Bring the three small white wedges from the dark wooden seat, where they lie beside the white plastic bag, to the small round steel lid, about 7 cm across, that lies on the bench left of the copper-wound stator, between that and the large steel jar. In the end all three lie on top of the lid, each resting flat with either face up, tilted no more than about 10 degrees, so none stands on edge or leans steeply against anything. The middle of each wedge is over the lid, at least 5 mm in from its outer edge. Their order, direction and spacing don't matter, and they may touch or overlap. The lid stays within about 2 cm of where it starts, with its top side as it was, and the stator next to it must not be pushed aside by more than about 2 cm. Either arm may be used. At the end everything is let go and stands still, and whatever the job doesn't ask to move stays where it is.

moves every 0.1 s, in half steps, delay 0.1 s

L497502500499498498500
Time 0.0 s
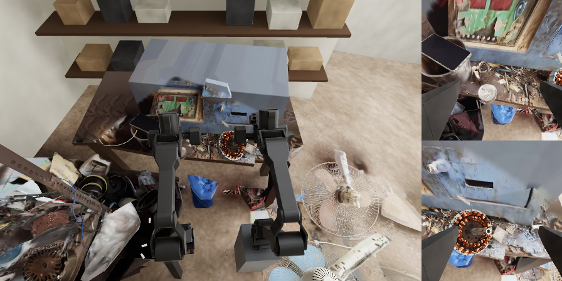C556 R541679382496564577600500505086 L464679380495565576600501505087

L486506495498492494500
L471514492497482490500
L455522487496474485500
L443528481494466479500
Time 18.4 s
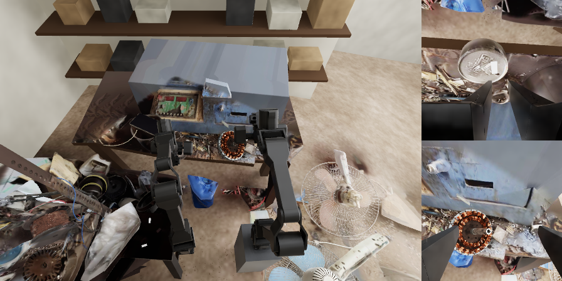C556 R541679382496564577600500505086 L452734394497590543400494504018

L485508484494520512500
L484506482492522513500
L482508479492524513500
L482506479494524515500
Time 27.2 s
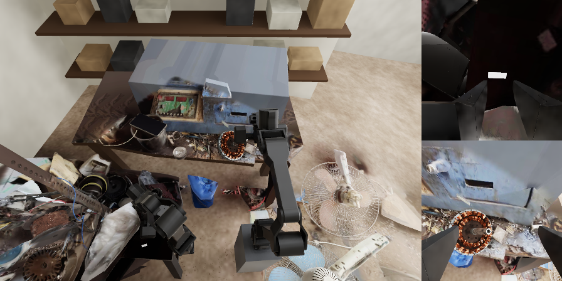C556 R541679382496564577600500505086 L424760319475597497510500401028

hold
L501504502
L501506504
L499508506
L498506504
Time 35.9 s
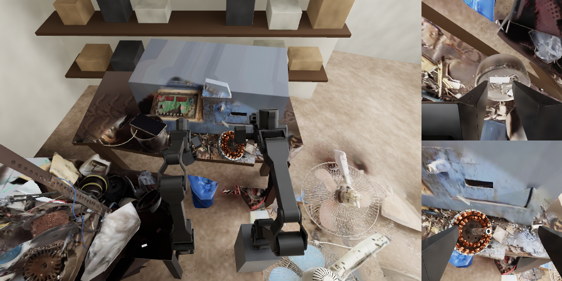C556 R541679382496564577600500505086 L459739394482593532412500452027

hold
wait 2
L500494500
L500490500
L500482500500500500495
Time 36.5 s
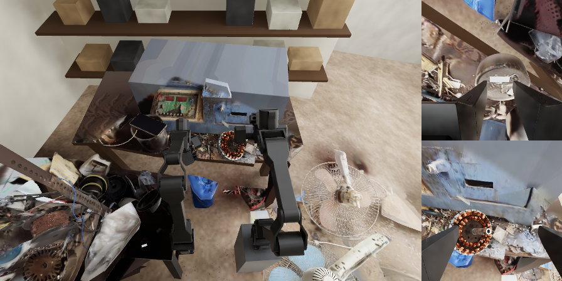C556 R541679382496564577600500505086 L459739394482593532412500452027

L500480500500500500495
L500476500500500500495
L502476499
L500484500
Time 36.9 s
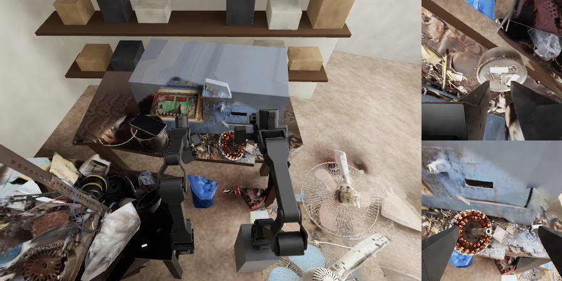C556 R541679382496564577600500505086 L459735394482593532412500452021

L500494500
hold
hold
L492500496
L474498485500494500500
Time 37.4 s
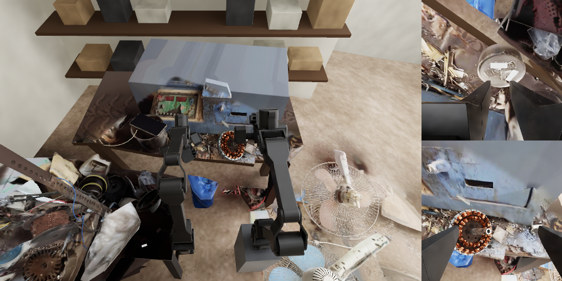C556 R541679382496564577600500505086 L459733394482593532412500452020

L449498469497488500500
L425496451496482498500
L408496431496478498500
L395498411494472499500
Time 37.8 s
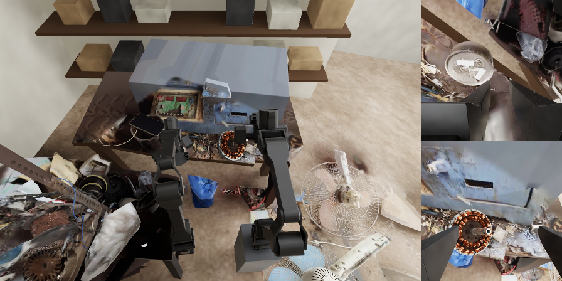C556 R541679382496564577600500505086 L445732385479594528419500441020

L394502392493468498500
L398502374494464495500
L407504360494462495500
L422506351494460495500
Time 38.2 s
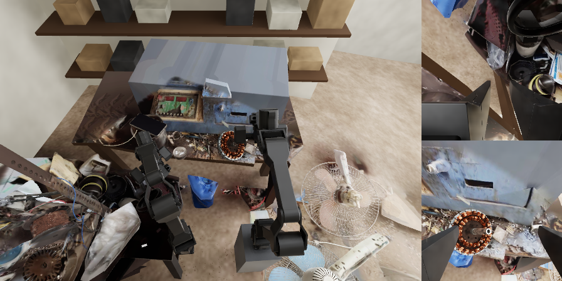C556 R541679382496564577600500505086 L426732364476595520433499425020

L440512345494460495500
L459516343495460494500
L479518346497460492500
L498520354497460492500
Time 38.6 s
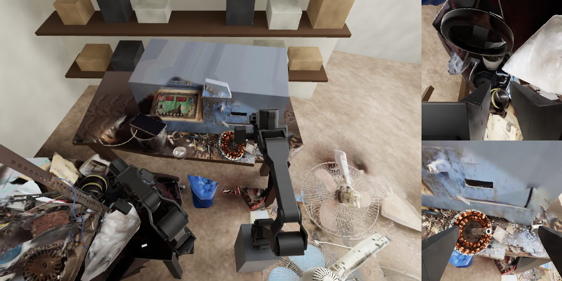C556 R541679382496564577600500505086 L414734329476597508461498408020

L514522366500460493500
L526522382500464493500
L531524399500466493500
L536522418501470494500
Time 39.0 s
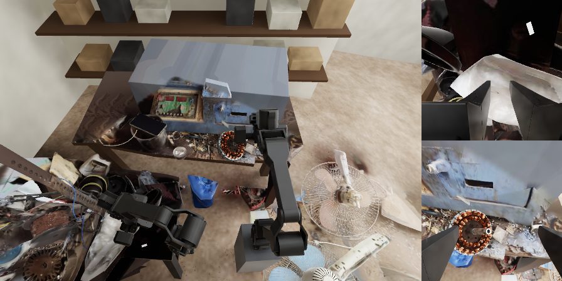C556 R541679382496564577600500505086 L417738307479598502483499401020

L536522435502474496500
L531518452500480497500
L523514465500486497500
L516508481500492497500
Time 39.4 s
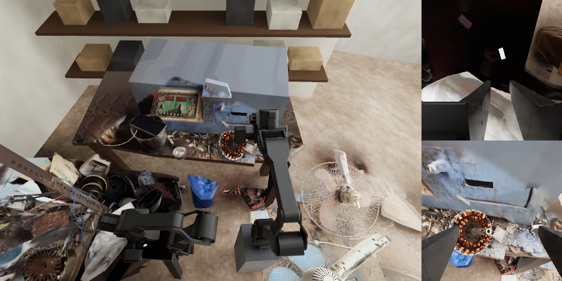C556 R541679382496564577600500505086 L424742294481598499501500400020

L507504492
hold
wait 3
L498508501
L493530500
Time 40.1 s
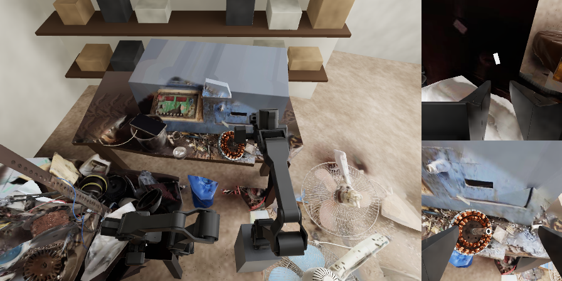C556 R541679382496564577600500505086 L425742293482598499502500400020

L488556501500498500500
L490572503
L497574502
L503562500500498500500
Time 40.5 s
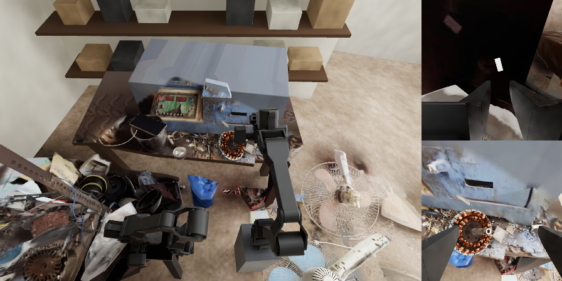C556 R541679382496564577600500505086 L423755293482598499503500400020

L504540499
L503518498
L502504499
hold
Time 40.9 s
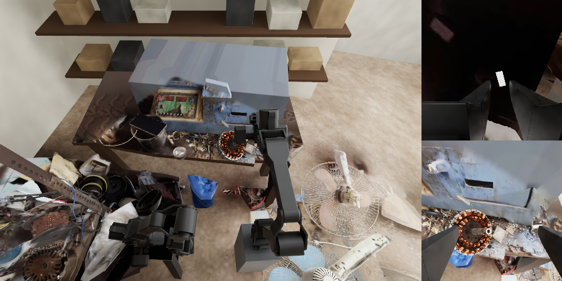C556 R541679382496564577600500505086 L423760293482598499504500400020

hold
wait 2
L497508500
L494514499
L494516499
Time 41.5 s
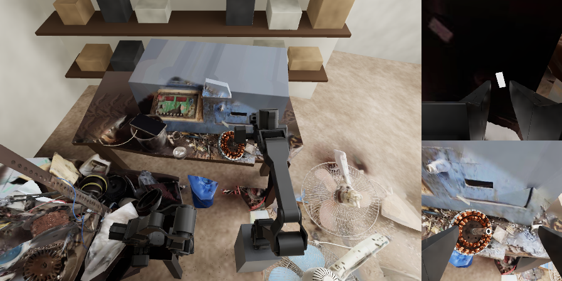C556 R541679382496564577600500505086 L423762293482598499504500400020

L497512500
L500510500
L500508500
L500506500
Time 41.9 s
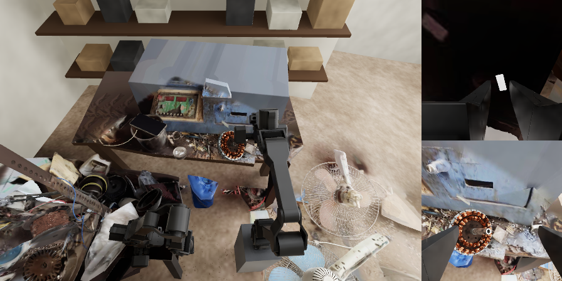C556 R541679382496564577600500505086 L422764293482598499504500400020

L500506500
hold
hold
L500502500500500500495
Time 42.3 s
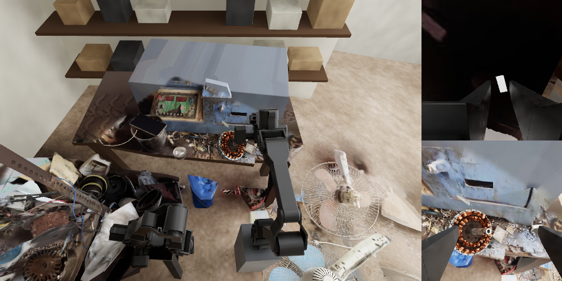C556 R541679382496564577600500505086 L422764293482598499504500400020

L500502500500500500495
L503502500500500500492
L503502500500500500494
L503502500502500499494
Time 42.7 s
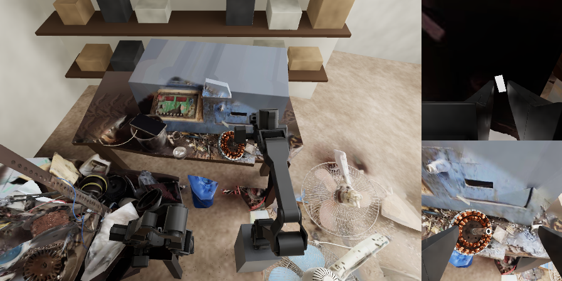C556 R541679382496564577600500505086 L422764293481598499505500400006

L500502500500500497495
L503502500499500498495
hold
hold
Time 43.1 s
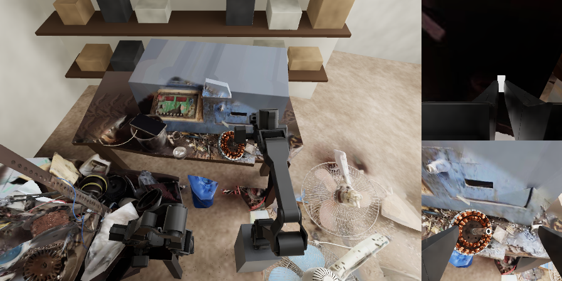C556 R541679382496564577600500505086 L422764293482598498504499400005

hold
L502498499502498499506
L502496499
L503490500
L503484500
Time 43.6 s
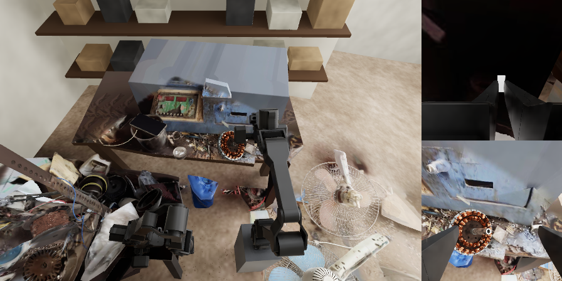C556 R541679382496564577600500505086 L423764293482598499505500400005

L501478502
L503474500
L503472500
L504472499
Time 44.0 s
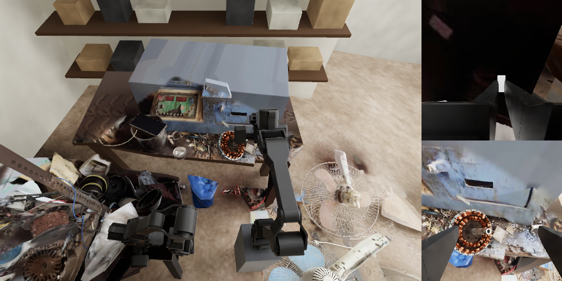C556 R541679382496564577600500505086 L423758293482598499505500400005

L503472500
L503472500
L503472500
L502472499
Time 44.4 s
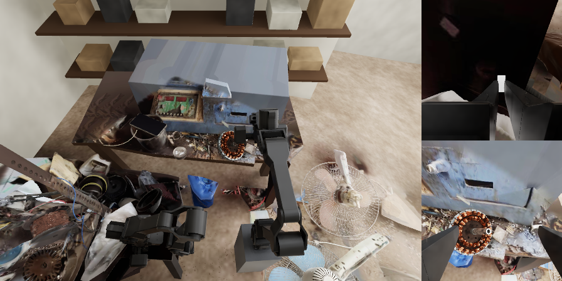C556 R541679382496564577600500505086 L424753293482598499505500400005

L503472500
L503472500
L503472500
L503472500
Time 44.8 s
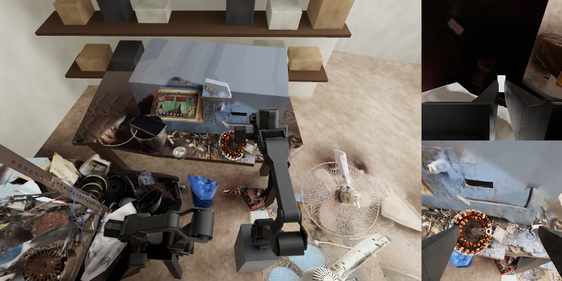C556 R541679382496564577600500505086 L424747293482598499505500400005

L502472499
L503472500
L503484500
L500494500
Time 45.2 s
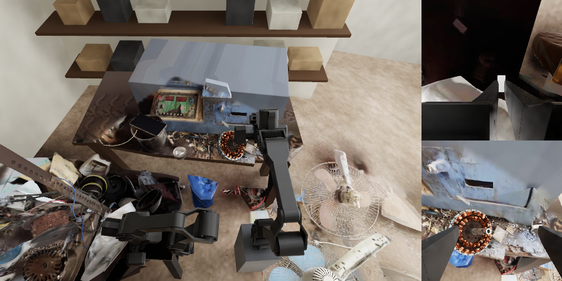C556 R541679382496564577600500505086 L425742293482598499505500400005

hold
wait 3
L497498502498502501500
L490494513498508501500
L480488527500512503500
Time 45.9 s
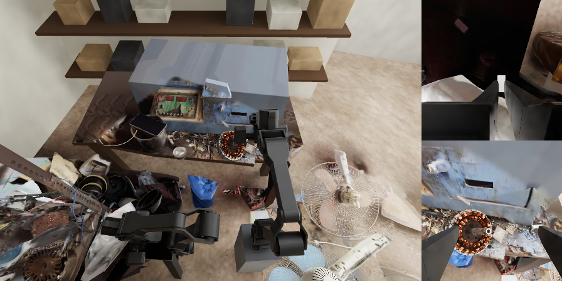C556 R541679382496564577600500505086 L424742294482598499503500400005

L470484543500518503500
L463478558501524504500
L459476576499530506500
L463476593499532506500
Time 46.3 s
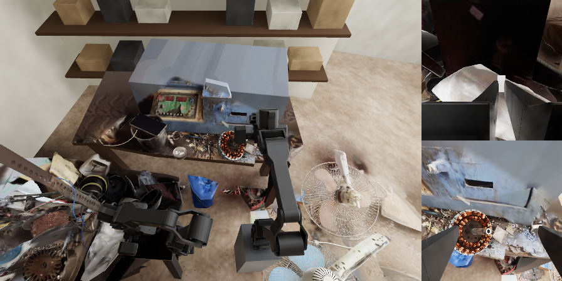C556 R541679382496564577600500505086 L417738305479598502486499401005

L467476612500536507500
L478476630502538506500
L492478646503540508500
L509480658503542508500
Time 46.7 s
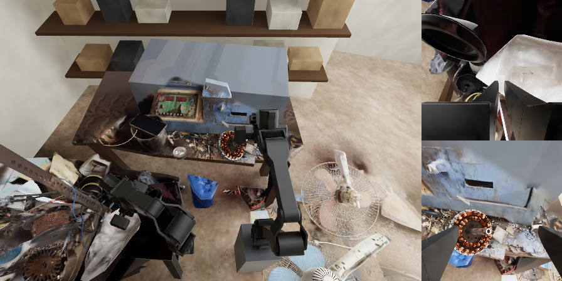C556 R541679382496564577600500505086 L413734327477597508464499407005

L528486664503542508500
L550488665505542506500
L572494661504542505500
L588496654505540504500
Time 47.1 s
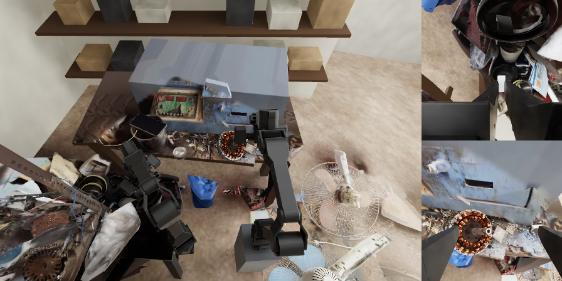C556 R541679382496564577600500505086 L420731360476595518438499421005

L602500639506538505500
L609504621505534504500
L610506602504530502500
L601504584506526501500
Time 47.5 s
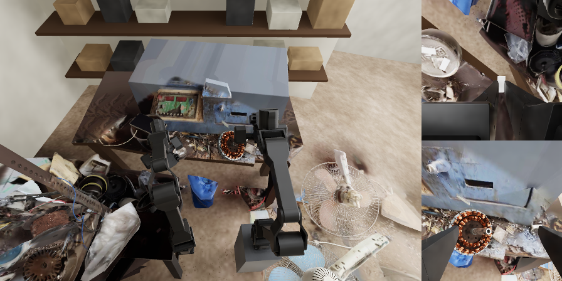C556 R541679382496564577600500505086 L444732389480594528418500442005

L587506562504522502500
L565508543503514500500
L541504524501508502500
L514502509
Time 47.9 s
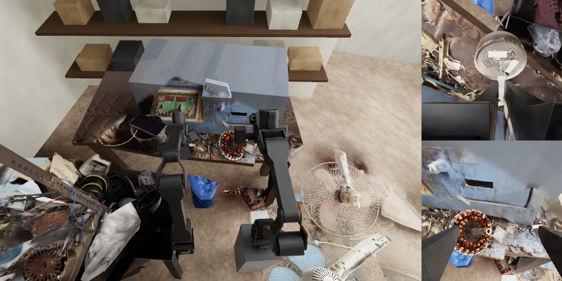C556 R541679382496564577600500505086 L457733398483593532412500452005

hold
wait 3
L500504500
L500508500
L498510501
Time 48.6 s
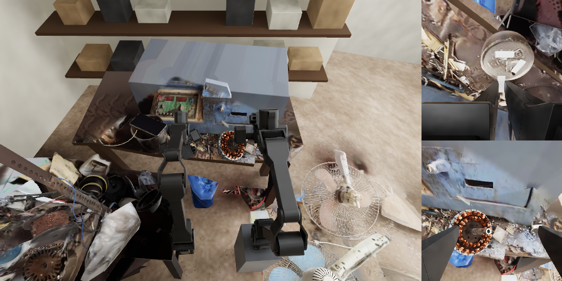C556 R541679382496564577600500505086 L458734399482593532412500452005

L498510501
L500508500
L500508500
L500510500
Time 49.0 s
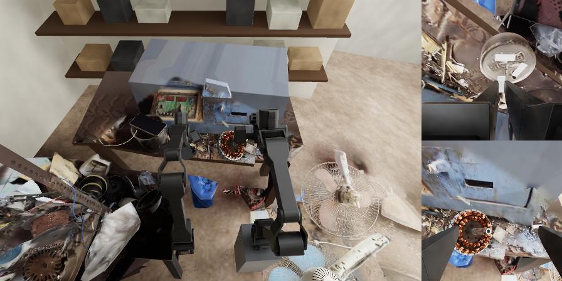C556 R541679382496564577600500505086 L458736399482593532412500452005

L500510500
L500508500
L500508500
L500508500
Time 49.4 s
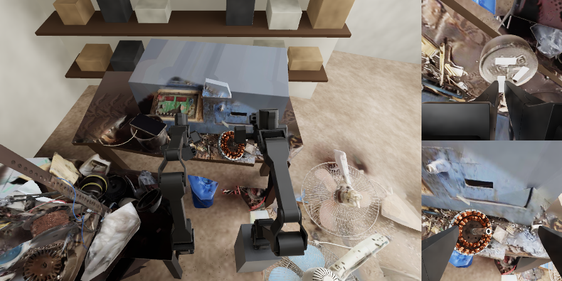C556 R541679382496564577600500505086 L458737399482593532412500452005

L500508500
L500508500
L500506500
L500506500
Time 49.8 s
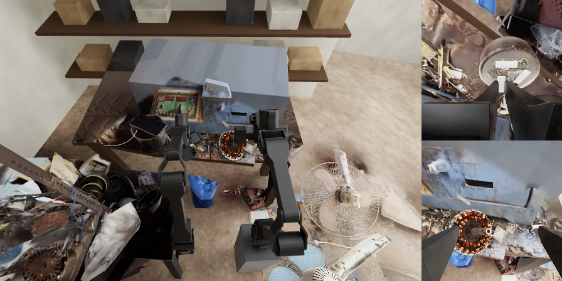C556 R541679382496564577600500505086 L458739399482593532412500452005

hold
hold
hold
hold
L499500498500500500524
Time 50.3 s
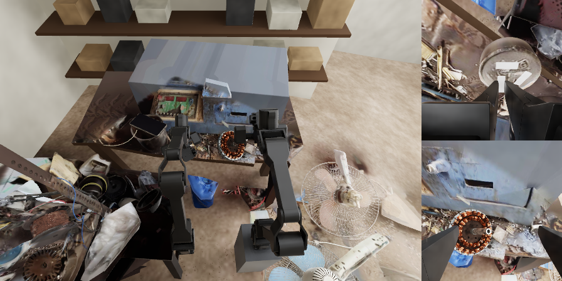C556 R541679382496564577600500505086 L458739399482593532412500452005

L499500498500500500524
L500500500500500500515
hold
hold
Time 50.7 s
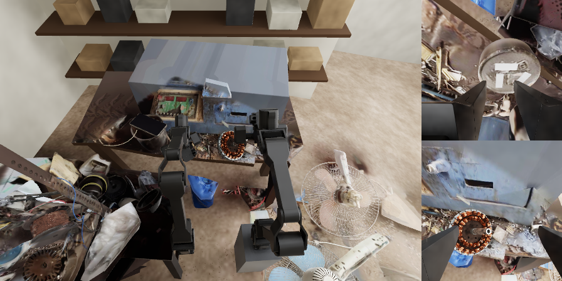C556 R541679382496564577600500505086 L458739399482593532412500452029

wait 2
L500494500
L500490500
L504482495
L507478490
L508478487
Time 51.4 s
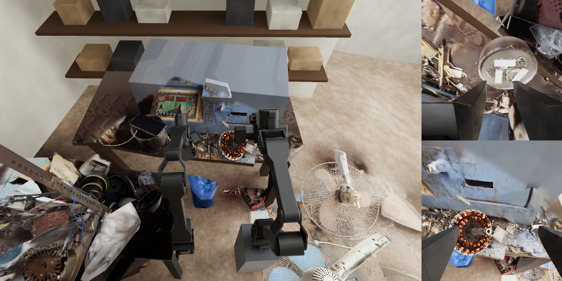C556 R541679382496564577600500505086 L458737398482593532412500452029

L508478487
L508480487
L506476488
L506476488
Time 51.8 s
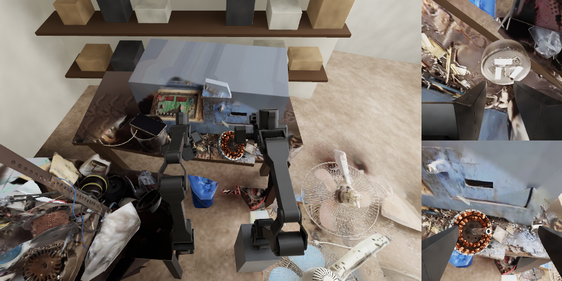C556 R541679382496564577600500505086 L460733396482593532412500452029

L506478488
L506478488
L508476487
L505486494
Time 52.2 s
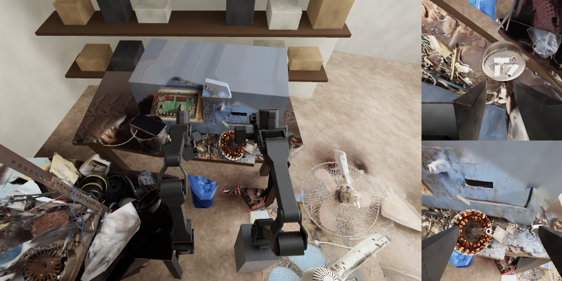C556 R541679382496564577600500505086 L461728393482593532412500452029

L502496499
hold
hold
hold
